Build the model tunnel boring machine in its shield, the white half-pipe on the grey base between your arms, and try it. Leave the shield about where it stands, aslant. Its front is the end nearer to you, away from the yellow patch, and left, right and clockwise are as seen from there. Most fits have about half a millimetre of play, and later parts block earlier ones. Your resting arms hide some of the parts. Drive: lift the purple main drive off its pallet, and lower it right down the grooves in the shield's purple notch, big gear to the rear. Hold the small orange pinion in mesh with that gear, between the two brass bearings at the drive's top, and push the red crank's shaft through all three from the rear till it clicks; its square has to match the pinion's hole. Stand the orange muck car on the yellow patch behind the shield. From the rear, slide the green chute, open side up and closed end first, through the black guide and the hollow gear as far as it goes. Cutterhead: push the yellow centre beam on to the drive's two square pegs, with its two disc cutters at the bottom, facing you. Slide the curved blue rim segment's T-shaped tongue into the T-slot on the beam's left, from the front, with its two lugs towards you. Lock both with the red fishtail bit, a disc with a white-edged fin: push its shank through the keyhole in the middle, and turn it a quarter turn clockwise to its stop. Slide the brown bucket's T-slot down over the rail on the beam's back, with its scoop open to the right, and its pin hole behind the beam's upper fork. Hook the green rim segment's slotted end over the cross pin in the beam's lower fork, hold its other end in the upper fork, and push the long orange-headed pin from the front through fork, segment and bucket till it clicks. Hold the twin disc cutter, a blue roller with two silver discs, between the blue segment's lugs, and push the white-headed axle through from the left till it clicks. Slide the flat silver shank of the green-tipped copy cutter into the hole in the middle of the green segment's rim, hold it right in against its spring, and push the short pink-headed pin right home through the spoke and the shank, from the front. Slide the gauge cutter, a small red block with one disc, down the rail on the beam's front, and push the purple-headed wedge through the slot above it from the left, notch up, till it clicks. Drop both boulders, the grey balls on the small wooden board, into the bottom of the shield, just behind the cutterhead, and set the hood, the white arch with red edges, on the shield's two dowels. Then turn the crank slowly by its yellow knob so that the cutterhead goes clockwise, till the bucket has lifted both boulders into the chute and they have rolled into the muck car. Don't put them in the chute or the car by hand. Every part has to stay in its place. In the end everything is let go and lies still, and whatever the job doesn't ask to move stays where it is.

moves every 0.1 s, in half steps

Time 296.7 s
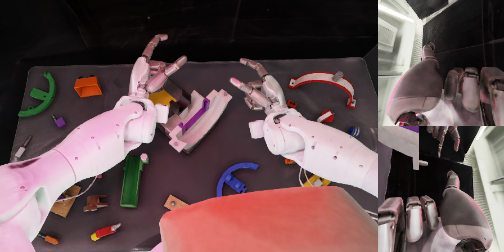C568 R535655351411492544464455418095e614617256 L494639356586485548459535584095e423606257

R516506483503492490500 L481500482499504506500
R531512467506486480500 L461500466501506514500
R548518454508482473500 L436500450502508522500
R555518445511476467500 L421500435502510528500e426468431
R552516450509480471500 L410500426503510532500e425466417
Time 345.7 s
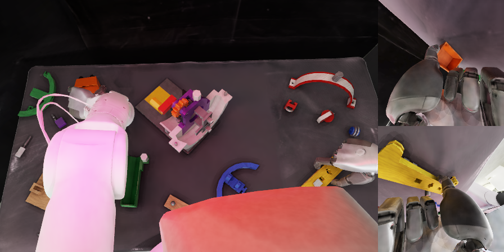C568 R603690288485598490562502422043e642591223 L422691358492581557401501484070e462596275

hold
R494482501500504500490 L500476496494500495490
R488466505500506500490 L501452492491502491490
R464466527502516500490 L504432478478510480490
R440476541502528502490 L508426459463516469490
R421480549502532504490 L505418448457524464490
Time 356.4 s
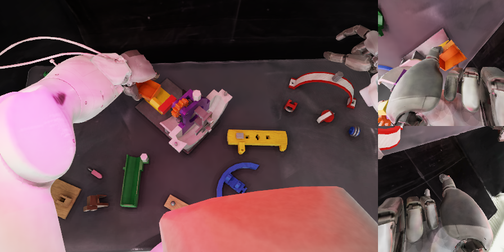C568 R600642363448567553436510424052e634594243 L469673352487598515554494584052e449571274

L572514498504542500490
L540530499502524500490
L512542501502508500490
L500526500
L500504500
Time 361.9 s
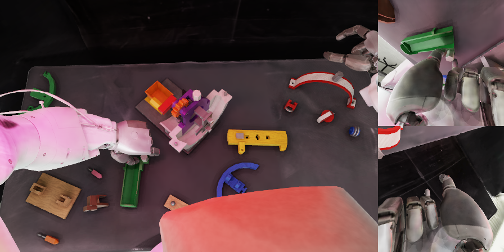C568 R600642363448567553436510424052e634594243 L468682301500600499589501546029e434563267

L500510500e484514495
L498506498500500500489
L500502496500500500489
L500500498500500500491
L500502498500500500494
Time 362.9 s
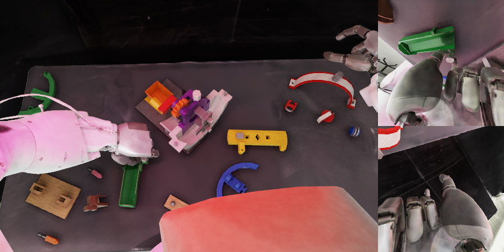C568 R600642363448567553436510424052e634594243 L468683300500600499589501546016e431565265

hold
hold
hold
L497480508500498500490
L495462516500494498490
L484458549502484496490
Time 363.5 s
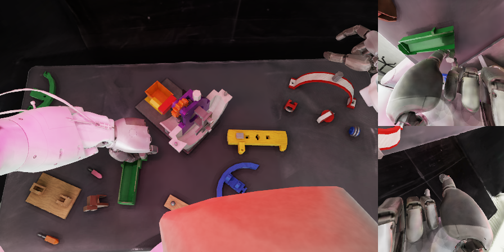C568 R600642363448567553436510424052e634594243 L467678303501600499587500549016e430563264

L473460574503474494490
L472466586503470494490
L474470592502470496490
L482472593502472498490
L488474591500472500490
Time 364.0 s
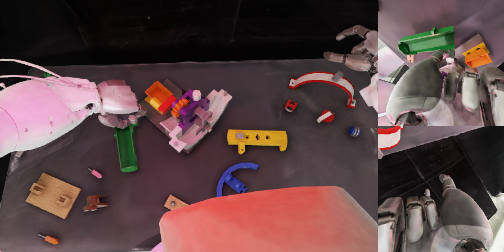C568 R600642363448567553436510424052e634594243 L460669327504600502570496571016e429565264

L494472598500468502490
L497470608500466502490
L503470609500466500490
L509472607502466500490
L520476596500466502490
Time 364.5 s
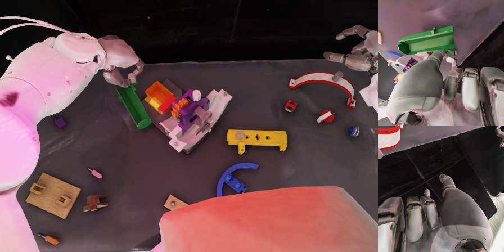C568 R600642363448567553436510424052e634594243 L461661356502600503543496590016e438573271

L526478591500466502490
L540484570498468498490
L550488551496468496490
L545494518496482498490
L539500487496494500490
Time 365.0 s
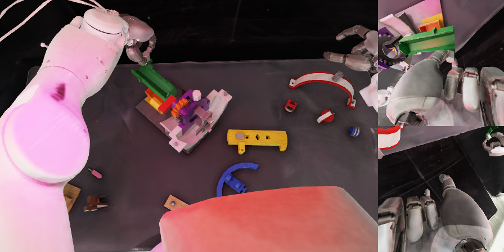C568 R600642363448567553436510424052e634594243 L472658368503600501521498598016e450579275

L519498490
L502496498
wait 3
L500498502
L500498500500500498490
L502498498
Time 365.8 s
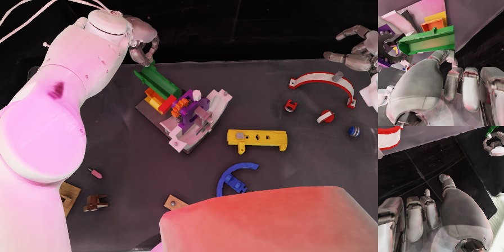C568 R600642363448567553436510424052e634594243 L473658367503600500520499598016e449577275

hold
L504498498
L504500496
L504500496
L504498496
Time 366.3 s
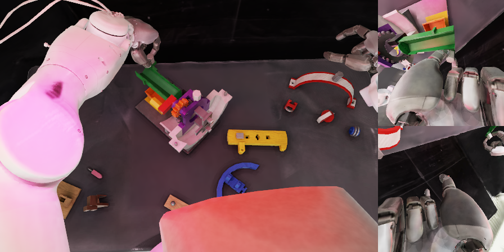C568 R600642363448567553436510424052e634594243 L474658366503600500520499598016e449576275

L504498496
L506498495
L506500495
L504500496
hold
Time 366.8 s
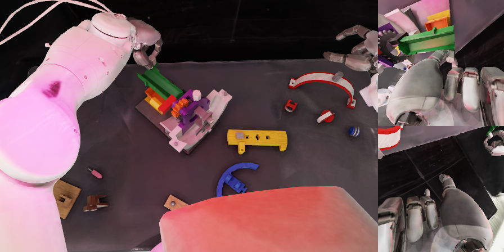C568 R600642363448567553436510424052e634594243 L475657365503600500520499598016e448574274

hold
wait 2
L506500495
L513500489
L517500483
L522498480
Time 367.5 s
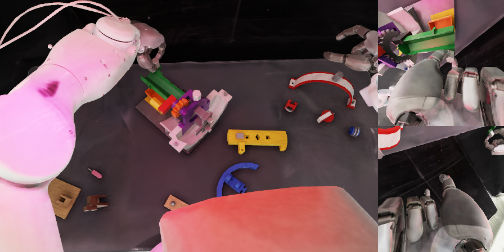C568 R600642363448567553436510424052e634594243 L479658362503600500520499598016e447572274

L522498478
L522498480
L522500480
L522500480
L522498480
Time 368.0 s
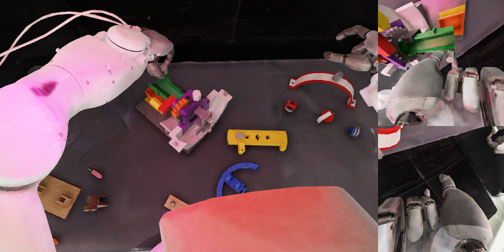C568 R600642363448567553436510424052e634594243 L484657356503600501520499598016e446567273

L524498478
L524498478
L522500480
L520500482
L517500483
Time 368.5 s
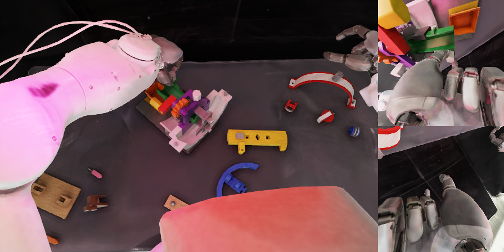C568 R600642363448567553436510424052e634594243 L490657351503600501520499598016e446564272

L513500487
L509500491
L506500495
L506500495
L504500496
